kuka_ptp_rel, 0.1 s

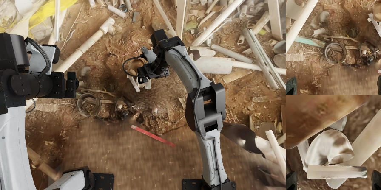R joints 23 140 125 -69 -22 -6, 434 20 48, -6 38 -92, 49 -79 -36, 85. L joints 14 77 99 -84 7 11, 275 276 305, 48 -1 -88, 1 -100 2, 98. Camera 49 17 801, 38 3 -93, 6 -100 -1

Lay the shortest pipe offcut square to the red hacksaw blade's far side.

R: PTP_REL {A1 -0.01, A2 0.04, A3 0.06, A4 0.01, A5 0.00, A6 0.00}
R: GRIP(84.1)
